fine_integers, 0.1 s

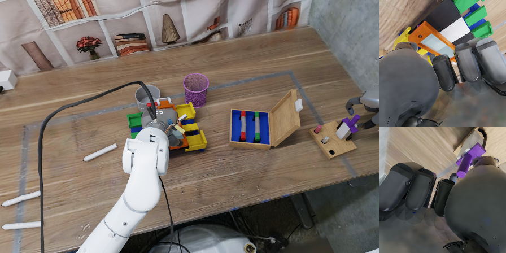R 422 -564 115, 7 2 -100, -100 -6 -7, 35, tips -36 -147 228, -31 -188 228, -10 -145 131, 11 -149 125, 27 -153 115. L 498 2 148, 6 -18 -98, 100 4 5, 32, tips -29 144 235, -28 184 235, -4 146 139, 19 148 135, 33 153 123. Camera 48 86 875, 53 -15 -83, -27 -96 0
42224,-56443,11474,-22395,21114,-654,3536,-3643,-14650,22841,-3143,-18835,22848,-968,-14469,13122,1065,-14890,12519,2727,-15265,11470,49771,166,14812,20651,21357,-1390,3232,-2911,14411,23530,-2847,18430,23499,-384,14594,13932,1856,14789,13515,3270,15270,12276

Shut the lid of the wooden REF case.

42286,-56418,11652,-22429,21077,-707,3775,-3643,-14650,22841,-3147,-18845,22851,-968,-14469,13122,1065,-14890,12519,2721,-15283,11456,49767,156,14805,20643,21358,-1415,3398,-2872,14496,23503,-2839,18408,23493,-385,14594,13932,1860,14784,13521,3270,15270,12276
